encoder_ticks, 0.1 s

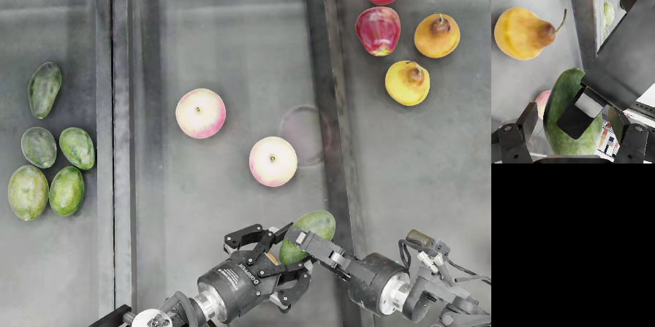R joints 24 -19 11 78 -58 -8 5, 321 -18 160, 51 70 -50, 15 50 85, 80. L joints -4 1 -46 -65 -27 -9 19, 318 -17 165, 55 -77 -32, 72 63 -29, 53. Camera 110 63 1274, 28 0 -96, 1 -100 0
2317,1828,2171,2940,1385,1953,2106,80,2008,2055,1529,1308,1737,1942,2266,53

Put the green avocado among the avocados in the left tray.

2311,1807,2170,2966,1385,1948,2102,81,2025,2082,1527,1274,1737,1950,2265,13
